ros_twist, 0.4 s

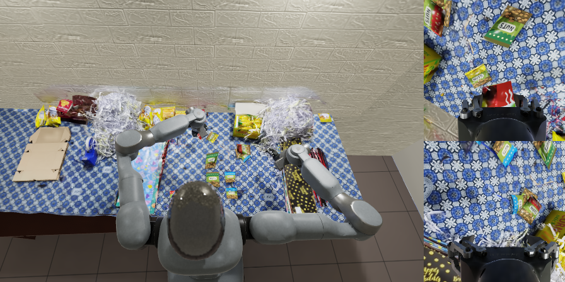R 420 -404 159, 34 17 -92, 79 49 38, 101. L 616 0 159, 27 -8 -96, -44 88 -20, 62. Camera -90 -27 1339, 48 -3 -88, -4 -100 1

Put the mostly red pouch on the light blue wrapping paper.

right_twist: {linear: {x: 0.000, y: 0.000, z: 0.000}, angular: {x: 0.00, y: 0.00, z: 0.00}}
right_gripper: {position: 0.101}
left_twist: {linear: {x: -0.062, y: 0.130, z: 0.014}, angular: {x: 0.17, y: -0.17, z: 0.28}}
left_gripper: {position: 0.060}
